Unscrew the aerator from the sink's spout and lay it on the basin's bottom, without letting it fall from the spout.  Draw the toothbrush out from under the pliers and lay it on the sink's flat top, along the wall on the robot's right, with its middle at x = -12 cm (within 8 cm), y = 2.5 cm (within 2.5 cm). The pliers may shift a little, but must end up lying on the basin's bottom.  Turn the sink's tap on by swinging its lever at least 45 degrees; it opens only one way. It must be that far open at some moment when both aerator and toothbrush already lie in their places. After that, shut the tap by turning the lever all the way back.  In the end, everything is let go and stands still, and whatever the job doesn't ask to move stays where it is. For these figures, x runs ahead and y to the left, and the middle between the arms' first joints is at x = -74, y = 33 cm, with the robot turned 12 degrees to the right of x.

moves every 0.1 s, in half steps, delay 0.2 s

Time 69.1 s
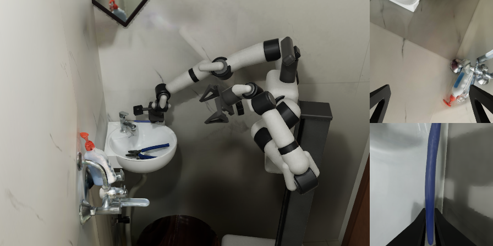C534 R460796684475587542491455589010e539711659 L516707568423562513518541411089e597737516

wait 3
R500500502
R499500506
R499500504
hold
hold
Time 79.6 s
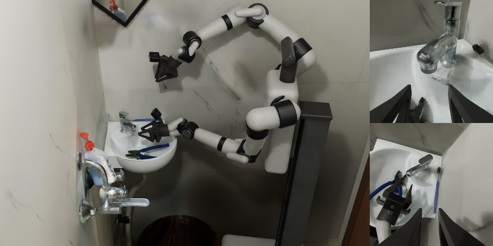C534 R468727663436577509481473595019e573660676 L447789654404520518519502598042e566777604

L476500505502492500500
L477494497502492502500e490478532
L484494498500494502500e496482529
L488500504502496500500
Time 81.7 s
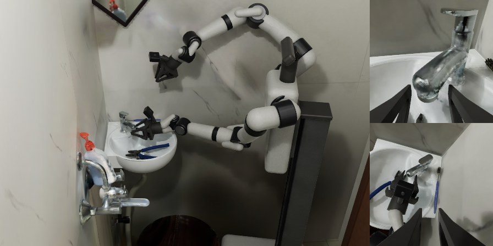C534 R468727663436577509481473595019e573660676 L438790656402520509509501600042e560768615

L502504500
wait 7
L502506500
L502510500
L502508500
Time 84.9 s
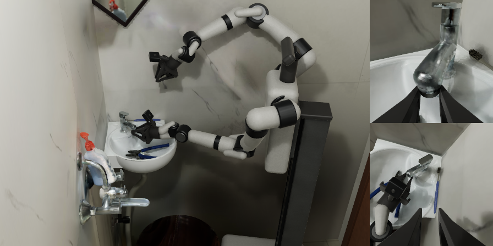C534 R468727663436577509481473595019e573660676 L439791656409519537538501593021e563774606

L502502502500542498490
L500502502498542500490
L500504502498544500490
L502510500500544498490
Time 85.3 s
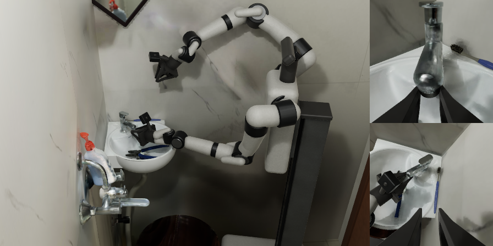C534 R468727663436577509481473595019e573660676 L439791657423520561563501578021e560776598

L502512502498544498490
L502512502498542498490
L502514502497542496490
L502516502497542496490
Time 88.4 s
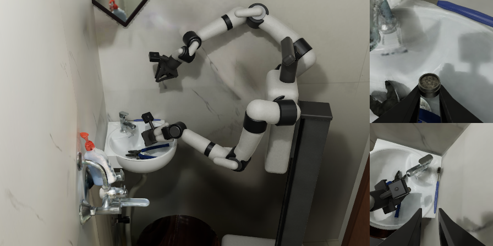C534 R468727663436577509481473595019e573660676 L454801658453559565581500558021e553773587

L495502525473500496490
L495498521479500497490
L496502517481500496490
L498506518481500495490
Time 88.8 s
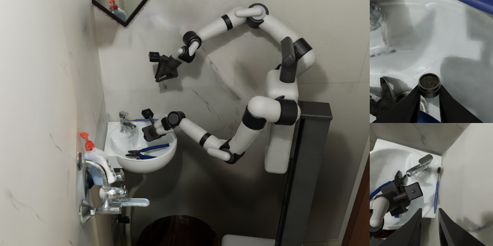C534 R468727663436577509481473595019e573660676 L454803662456573551581508559021e547767591

L497510523477500495490
L497516525473500496490
L495520523479500497490
L494518517490500497490
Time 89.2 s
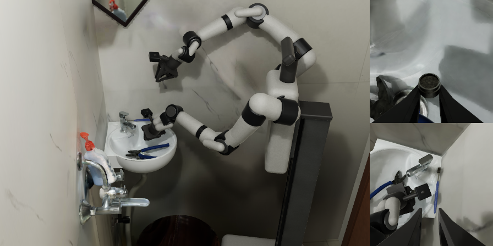C534 R468727663436577509481473595019e573660676 L454807664459583538581514557021e542760597

L493518509
L490514503498500500490
L495512505
L495506509498500500490
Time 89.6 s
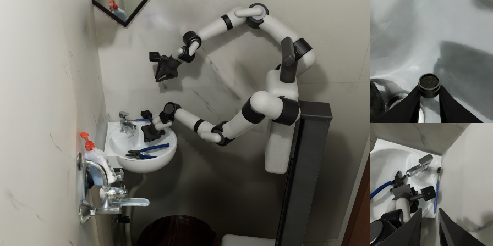C534 R468727663436577509481473595019e573660676 L454812665460587531581517556021e539754603

L495506509e493482511
L495508509
L495508509
L499506508
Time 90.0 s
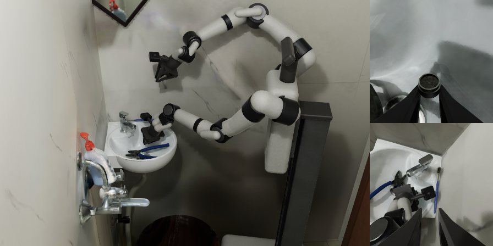C534 R468727663436577509481473595019e573660676 L453815665460587528581520555021e538752605

L499498508
L499494508
L499496506
L499496506
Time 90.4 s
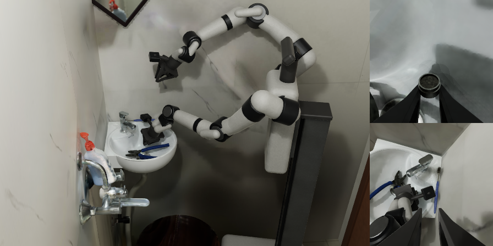C534 R468727663436577509481473595019e573660676 L453816666460587528581519555021e538751605

L499496506
L499496506
L499496506
L499496506
L499496506
L501498504
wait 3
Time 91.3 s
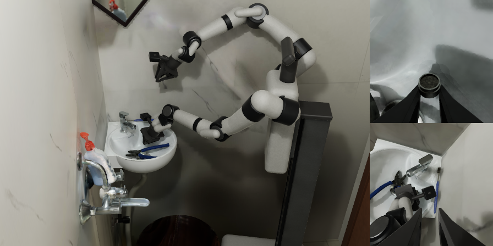C534 R468727663436577509481473595019e573660676 L452816666460587529581519556021e538751605

hold
L500502498500500500514
L500502500500500500514
L500500500500500500513
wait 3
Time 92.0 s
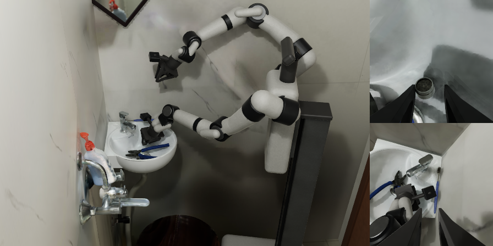C534 R468727663436577509481473595019e573660676 L452816666460587529581519556033e538751605

hold
L509476495
L519450489
L519428479511498505500
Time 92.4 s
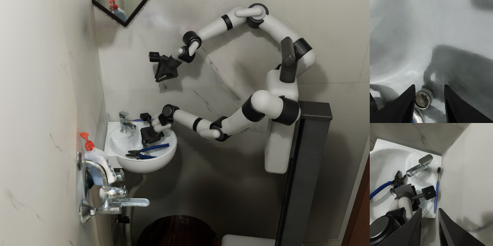C534 R468727663436577509481473595019e573660676 L452815666459587529581519556033e538752604

L518428467521494507500
L517450463523492507523
L516472472521494505523
L513474480521494505514
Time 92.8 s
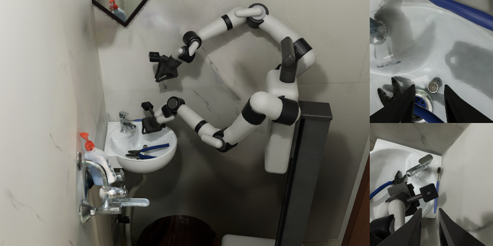C534 R468727663436577509481473595019e573660676 L453798664453581535578520559033e540758597

L509466481521492507500
L500460482521492507500
L492462485519492507500
L488460487519492509500
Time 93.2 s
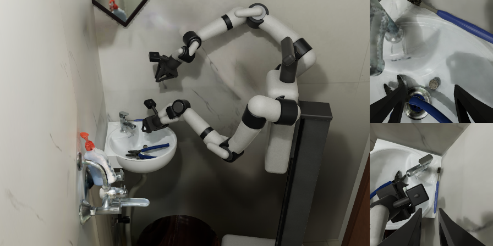C534 R468727663436577509481473595019e573660676 L456789660447571546574513566055e547767591

L489454491521494509500
L474448489526492511500
L456440490528490514500
L452452501524492511500
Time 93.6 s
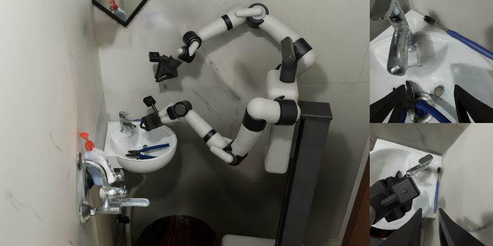C534 R468727663436577509481473595019e573660676 L453781657440561552570509571055e550770591

L459472508515496506500
L469490508508498501500
L473490508
L475488511
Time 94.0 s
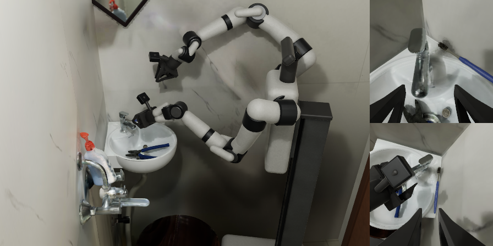C534 R468727663436577509481473595019e573660676 L445774657434550556566503575055e550770595

L478490513504500501500
L483492508
L485496506
L485494506
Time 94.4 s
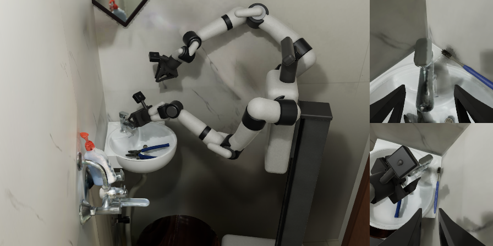C534 R468727663436577509481473595019e573660676 L441773658434549557566502575055e548767597

L485494508
L485492508502500502500
L491494505
L496496503
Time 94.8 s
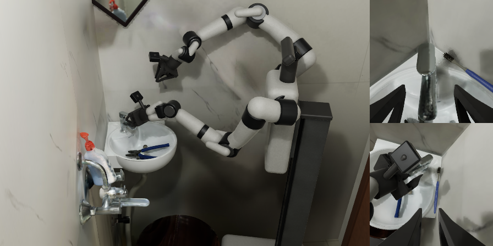C534 R468727663436577509481473595019e573660676 L438773659434549557566502575055e546765598

hold
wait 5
L479498521502500502500
L459496542504502501500
L465490541
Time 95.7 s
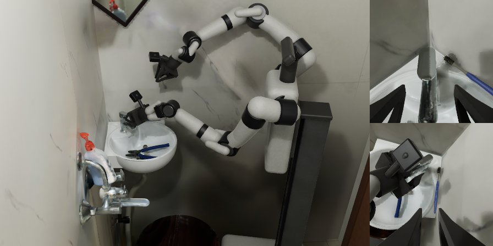C534 R468727663436577509481473595019e573660676 L436773660433548557566502575055e545764599

L495482525
L515490508
L523500507500488500500
L526510513498480498500
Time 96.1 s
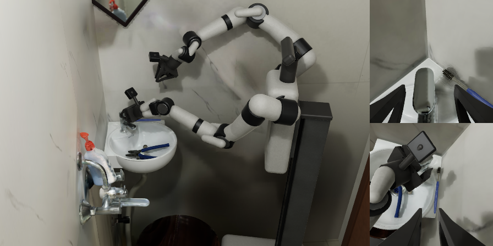C534 R468727663436577509481473595019e573660676 L432771666433545559566501575055e542759604

L523508521500474498500
L520498526500472500500
L515496524502484500500e506496515
L514498526502488500500e499492508
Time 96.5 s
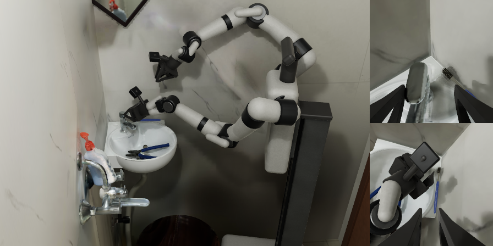C534 R468727663436577509481473595019e573660676 L435771667424545547553501585055e546761608

L509500523500488500500
L509502525500486500500
L509500525502492500500
L509500525500494500500
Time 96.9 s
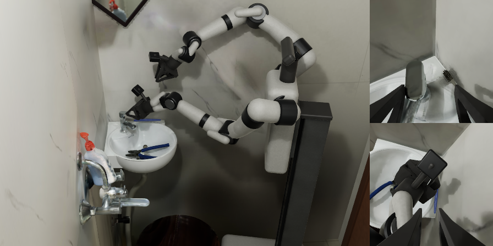C534 R468727663436577509481473595019e573660676 L436771669419545536541501591056e547759612

L507500523500492500500
L506498527502490500500
L505500522502494500500
L504498514
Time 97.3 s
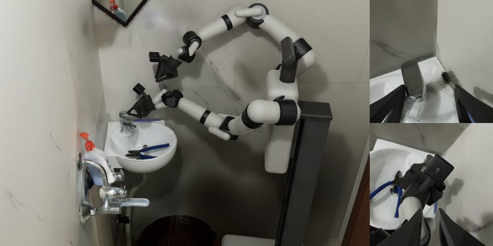C534 R468727663436577509481473595019e573660676 L436772671416545530535501594056e548757616

L503498506
L503500506
L503500504
L503500504
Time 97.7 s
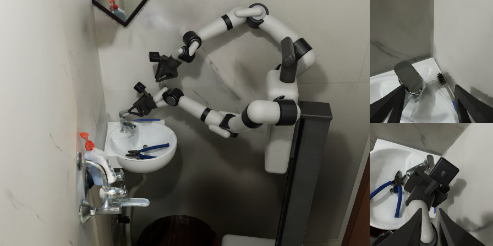C534 R468727663436577509481473595019e573660676 L437771674415545528532500595056e548755618

L503500504
L503502504
L501502504
hold
L503500504
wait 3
L482502486
L462502473
L457498467
L465488477
L484494470
L498502458e500526468
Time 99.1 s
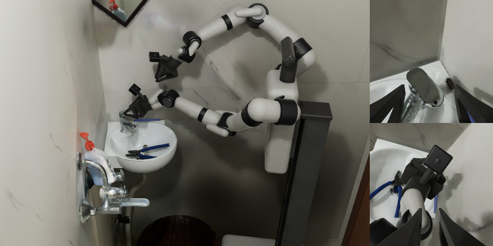C534 R468727663436577509481473595019e573660676 L431771670416545529532499595056e546753617

L504508469e500524470
L503510465
L505508463494498499500
L503508463
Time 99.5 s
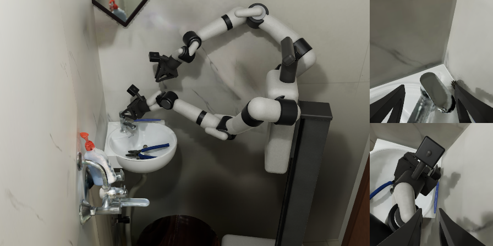C534 R468727663436577509481473595019e573660676 L431770667416544532534497594056e545755613

L498508470
L496508472
L496506472
L496508474
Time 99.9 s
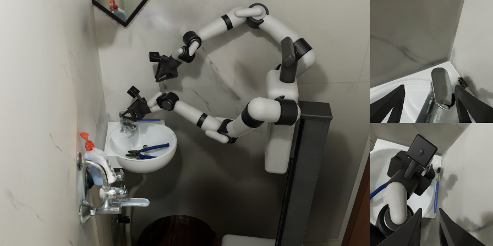C534 R468727663436577509481473595019e573660676 L431770662416544531534499594056e546758611

L494508475
L493508475
L493508477
L493510481
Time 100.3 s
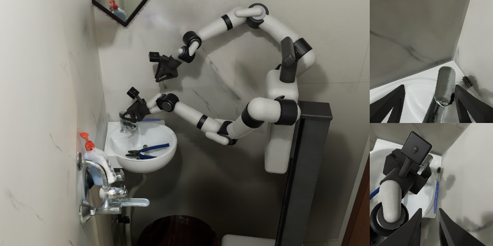C534 R468727663436577509481473595019e573660676 L431769660416544531534499594056e546759610

L496510484
L496510486
L496510486
L496508486
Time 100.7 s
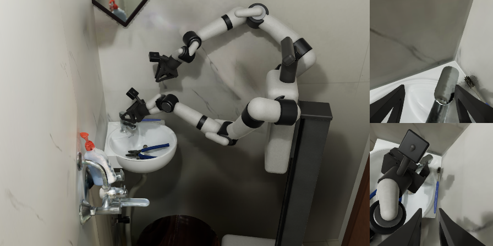C534 R468727663436577509481473595019e573660676 L431770659416544531534499594056e546759609

L496508486
L496508486
L496508486
L496508486
L498508486
L498508488
L498510488
L499508490
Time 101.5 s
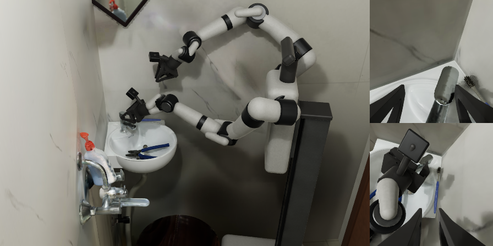C534 R468727663436577509481473595019e573660676 L430770659416544531534499594056e546760609

L496506488
L496506488
L496506488
L498508488
L498508488
L498506488
L496506488
L508504503
L521502517
L542486514
L556472509
L548462499
L535478491
L529494492
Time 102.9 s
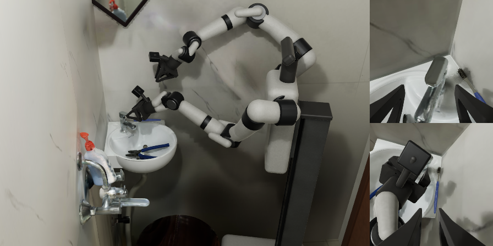C534 R468727663436577509481473595019e573660676 L438766660416545530533500594056e549763610

L526494496e521512509
L520486501e520508513
L517488504
L515482508
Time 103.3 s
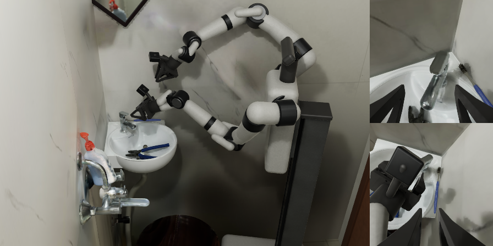C534 R468727663436577509481473595019e573660676 L443765656415546528532501595056e553766609

L515480510
L517486508
L515490506
L509490505
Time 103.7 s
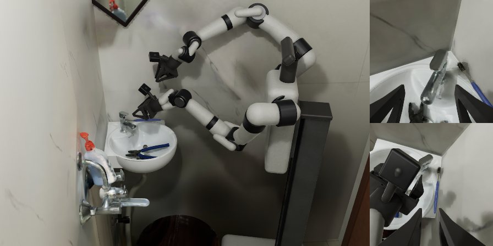C534 R468727663436577509481473595019e573660676 L445763656416546528532500595056e554767610

L505496505
L505496505
L505496507
L505496507
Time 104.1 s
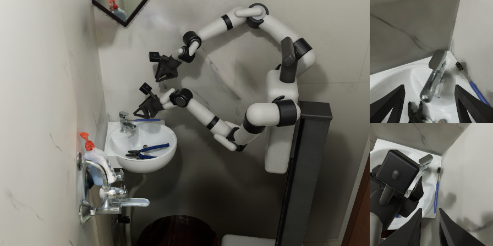C534 R468727663436577509481473595019e573660676 L446762656416545529532500595056e555767610

L505496507
L505494507
L503494508
L503496504
L500496502
L503496504
L501496504
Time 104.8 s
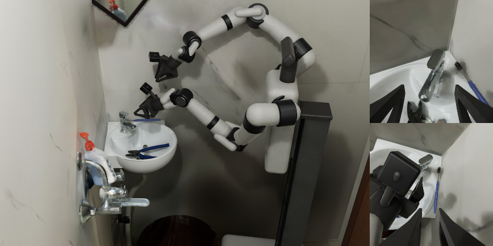C534 R468727663436577509481473595019e573660676 L446762656416545529532500595056e555767610

L500496502
L503496504
L503496504
L501496504
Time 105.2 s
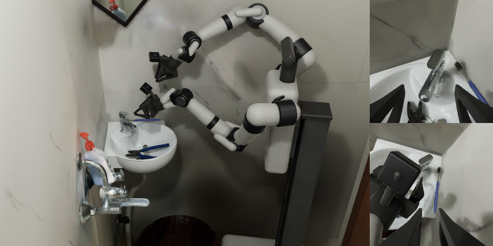C534 R468727663436577509481473595019e573660676 L446762656416545529532500595056e555767610

L501496504
L500496502
L502496502
L502496502
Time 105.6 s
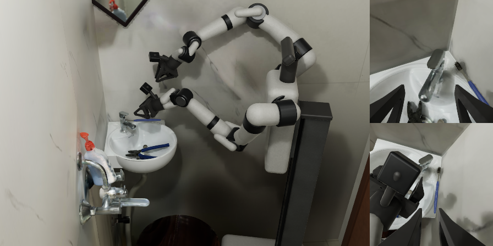C534 R468727663436577509481473595019e573660676 L446762656416545529532500595056e555767610

L500496502
L501498504
L503498504
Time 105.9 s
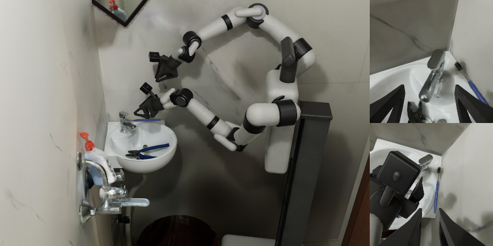C534 R468727663436577509481473595019e573660676 L446762656416545529532500595056e555767610

L501496504
L501498504
L501496504
L500496502
L500496502
done
